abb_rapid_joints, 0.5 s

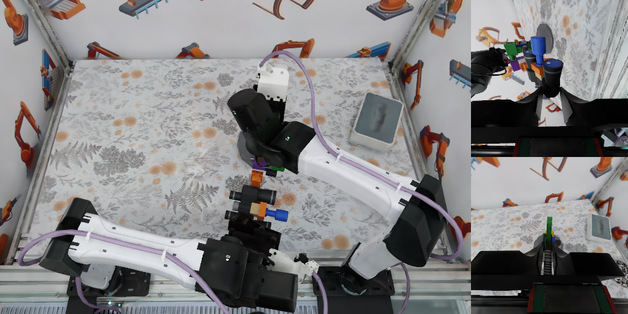R joints 51 87 76 -23 57 28, 353 -90 273, 94 -19 -30, -19 -98 4, 19. L joints -102 97 91 -71 -52 11, 69 -24 235, 73 -30 -62, -61 12 -78, 37. Camera -177 -3 948, 50 -1 -87, 0 -100 1
T_ROB_R: MoveAbsJ [51.4,86.6,76.4,-23.2,57.1,27.7], vmax, fine, tool0;
T_ROB_R: g_MoveTo 18.9;
T_ROB_L: MoveAbsJ [-102.1,97.5,90.7,-70.9,-52.4,10.6], vmax, fine, tool0;
T_ROB_L: g_MoveTo 36.7;

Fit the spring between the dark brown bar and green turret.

T_ROB_R: MoveAbsJ [49.2,86.7,75.3,-17.4,57.8,25.4], vmax, fine, tool0;
T_ROB_R: g_MoveTo 0.0;
T_ROB_L: MoveAbsJ [-102.5,97.2,90.4,-70.9,-52.3,10.8], vmax, fine, tool0;
T_ROB_L: g_MoveTo 0.0;
